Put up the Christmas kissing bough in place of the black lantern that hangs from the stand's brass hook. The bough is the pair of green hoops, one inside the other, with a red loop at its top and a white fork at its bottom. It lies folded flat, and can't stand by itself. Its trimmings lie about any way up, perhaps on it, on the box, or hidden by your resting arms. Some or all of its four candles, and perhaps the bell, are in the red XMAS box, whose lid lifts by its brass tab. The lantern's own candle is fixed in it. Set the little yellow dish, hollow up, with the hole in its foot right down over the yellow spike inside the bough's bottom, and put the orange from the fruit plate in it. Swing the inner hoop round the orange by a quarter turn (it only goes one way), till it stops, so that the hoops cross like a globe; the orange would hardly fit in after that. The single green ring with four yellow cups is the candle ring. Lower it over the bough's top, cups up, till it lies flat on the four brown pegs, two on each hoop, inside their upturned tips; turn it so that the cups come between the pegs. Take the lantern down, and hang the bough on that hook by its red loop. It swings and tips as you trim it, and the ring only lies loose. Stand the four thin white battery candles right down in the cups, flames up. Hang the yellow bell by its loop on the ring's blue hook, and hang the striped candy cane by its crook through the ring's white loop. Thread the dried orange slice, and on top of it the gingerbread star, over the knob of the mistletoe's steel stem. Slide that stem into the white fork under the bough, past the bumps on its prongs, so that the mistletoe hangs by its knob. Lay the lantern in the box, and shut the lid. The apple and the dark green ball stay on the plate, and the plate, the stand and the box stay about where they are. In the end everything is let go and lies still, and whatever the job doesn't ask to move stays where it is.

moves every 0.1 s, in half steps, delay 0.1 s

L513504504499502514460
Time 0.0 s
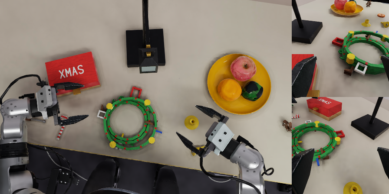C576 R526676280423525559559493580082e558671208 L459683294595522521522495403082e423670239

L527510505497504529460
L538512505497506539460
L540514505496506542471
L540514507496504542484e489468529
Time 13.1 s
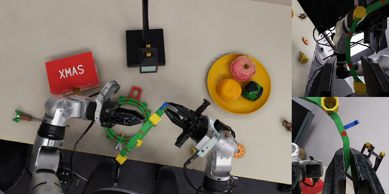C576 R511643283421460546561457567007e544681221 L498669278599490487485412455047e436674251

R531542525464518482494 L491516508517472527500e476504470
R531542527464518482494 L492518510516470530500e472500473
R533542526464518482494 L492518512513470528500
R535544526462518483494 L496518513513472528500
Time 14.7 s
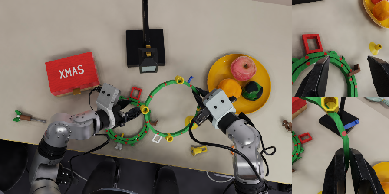C576 R533673300450548572578488562007e560665228 L494690294564561548577456453048e438677247

R546548520462522481494 L491530516506478542500
R551548521462522481494 L492524512505480540500
R551550521460522481494 L492522510504482540500
R539532513473518487494 L491518506501486528500
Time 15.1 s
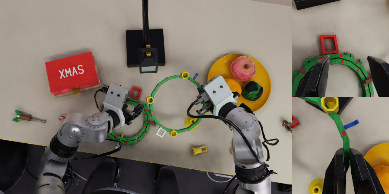C576 R538680303462566565582492557007e560661234 L493693296545570556588475460048e443678250

R536532509475516488494 L493516503501488526500
R532526510479514488494 L493514505503488526500
R532522516479514488494 L495512505502490524500
R524514510486510492494 L494510503501492516500
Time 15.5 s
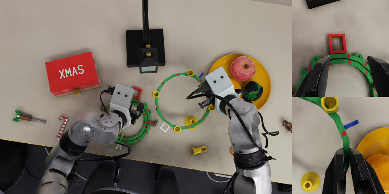C576 R542686305472578556586494551007e559657240 L492695297530574560593490466048e447677252

R522512508489510494494 L493508503501494516500
R520508508491510494494 L495506505501494514500
R521506512491510494494 L497506505501494514500
R520506510491508494494 L496508503501494514500
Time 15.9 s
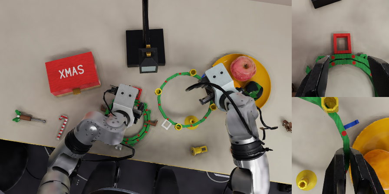C576 R544688306476582552587495549007e557655243 L491695298523576561595497468048e449677254

R520506510491508494494 L496508503501494514500
R520504510491508494494 L496506503503494514500
R516502509495506495494 L496504503502494512500
R513496506 L496504503501496508500
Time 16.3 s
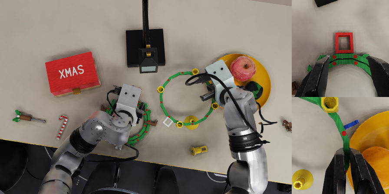C576 R546691307481586547589495546007e556653245 L491696298516577562596504471048e450677255

R507492507 L496502503
R505490507 L496502503
R507488507
R507488507
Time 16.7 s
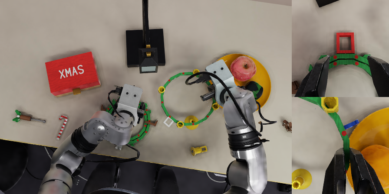C576 R546691307481587546589495546007e556653246 L491696298515577562596505471048e451676255

R505490507
R505492505
R505494503
hold
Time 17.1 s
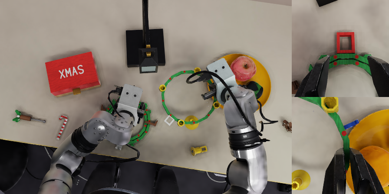C576 R547690307481586547589494545007e556653246 L491696298514577562596505471048e451676255

hold
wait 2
L502514512
L504524522
L503528526502498502500
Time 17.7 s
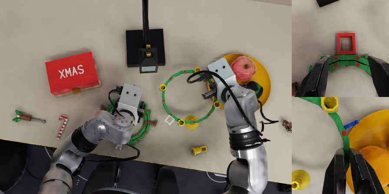C576 R547689307481586548589494545007e556652246 L491698299514577562596505472048e451676255

L504524524
L504520520
L505516515
L504514511
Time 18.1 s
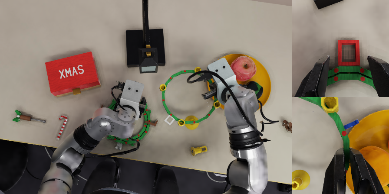C576 R547689307481586548589494545007e556652246 L492703303513577563596506472048e451676256

L502512510
L502512510
L502512512
L504508509
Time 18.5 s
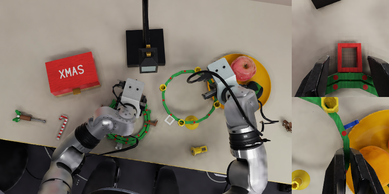C576 R547689307481586548589494545007e556652246 L492705305513577563596506472048e451675256

L503504506500500498460
L502500502500500498460
L502498502502500498467
L502498502502500500472
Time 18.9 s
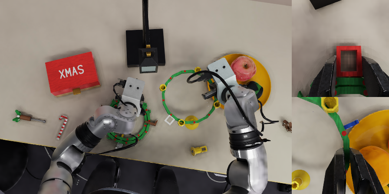C576 R547689307481586548589494545007e556652246 L492705305513577563596506472030e451675256

L502498500502500500471
L502500500500500500471
hold
hold
